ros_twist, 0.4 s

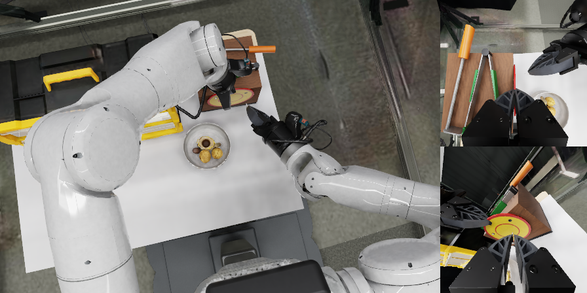R 406 -107 117, 85 41 -33, 2 -65 -76, 4. L 462 -64 164, 0 -28 -96, -100 3 0, 3. Camera 155 31 1025, 19 -4 -98, -21 -98 0

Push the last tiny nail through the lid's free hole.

right_twist: {linear: {x: 0.032, y: -0.003, z: 0.020}, angular: {x: 0.19, y: 0.02, z: -0.07}}
right_gripper: {position: 0.000}
left_twist: {linear: {x: 0.000, y: 0.000, z: 0.000}, angular: {x: 0.00, y: 0.00, z: 0.00}}
left_gripper: {position: 0.000}
